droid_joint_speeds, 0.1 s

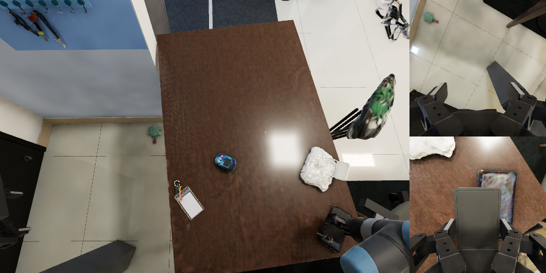R joints -222 -55 84 -119 -90 -31, 598 -611 89, 0 0 -100, -19 -98 0, 61. L joints -203 -116 117 -90 -91 18, 328 254 307, -2 -1 -100, -66 -75 2, 85. Camera 508 -160 846, 29 11 -95, 35 -94 0

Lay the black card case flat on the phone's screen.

[-0.04, 0.09, -0.06, -0.04, 0.00, -0.04, 0.40, 0.00, 0.00, 0.00, 0.00, 0.00, 0.00, 0.00]
